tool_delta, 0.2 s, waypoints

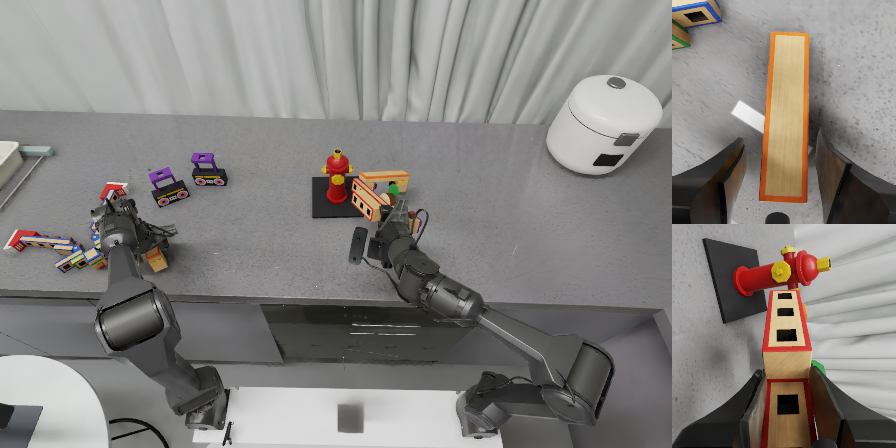R 107 679 470, -14 45 88, 12 -88 46, 31. L -445 823 468, -14 96 23, 88 2 47, 53. Camera 870, 0 83 55, 100 0 0

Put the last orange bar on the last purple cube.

R500500500500500500469 L528501514500508500501
